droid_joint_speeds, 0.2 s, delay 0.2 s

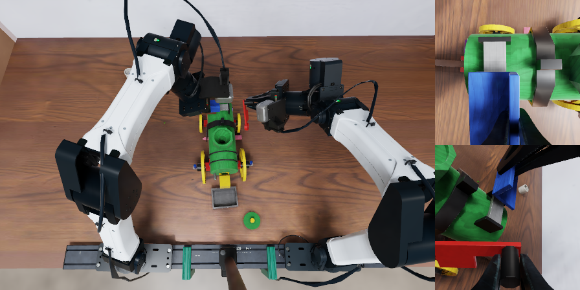R joints 8 97 65 -15 -56 -96, 381 -61 208, 26 87 -41, 67 14 73, 11. L joints -18 116 108 -74 21 66, 373 58 192, 2 -37 -93, -100 -6 1, 6. Camera 56 27 794, 34 0 -94, 0 -100 0

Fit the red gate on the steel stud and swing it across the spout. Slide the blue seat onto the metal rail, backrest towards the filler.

[0.00, 0.00, 0.00, 0.00, 0.00, 0.00, 1.00, -0.02, 0.02, 0.03, 0.00, 0.00, -0.03, 1.00]
